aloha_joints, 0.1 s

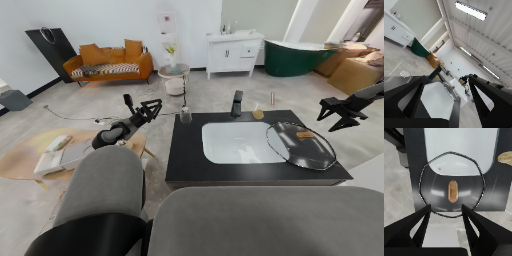R joints -43 80 -39 -73 9 -24 -80, 445 -492 164, 0 25 -97, 100 0 1, 64. L joints 12 16 36 -122 66 62 -51, 513 223 247, 59 -76 27, -66 -26 70, 90. Torso joints 589. Base. Camera 63 62 554, 70 4 -72, 1 -100 -5
[0.204, 0.276, 0.629, -2.125, 1.155, 1.090, -0.894, 1.00, -0.747, 1.399, -0.685, -1.270, 0.151, -0.420, -1.394, 0.72, 0.589, 0.000, 0.000, 0.000]

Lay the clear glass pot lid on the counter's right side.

done
